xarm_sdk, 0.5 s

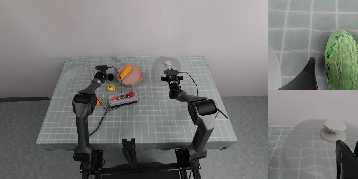R 510 -225 143, 99 -2 -15, -1 -100 1, 17. L 564 242 26, 61 10 -78, 3 -99 -10, 68. Camera -107 10 884, 54 1 -84, -2 -100 -2
right.set_servo_cartesian([510.4, -225.3, 143.4, 176.7, -81.4, 2.4])
right.set_gripper_position(146)
left.set_servo_cartesian([563.5, 242.4, 26.2, -172.9, -37.8, -2.5])
left.set_gripper_position(583)

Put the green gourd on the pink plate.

right.set_servo_cartesian([510.5, -225.2, 143.4, 176.7, -81.4, 2.5])
right.set_gripper_position(152)
left.set_servo_cartesian([564.5, 242.4, 25.9, -172.7, -37.8, -2.8])
left.set_gripper_position(245)
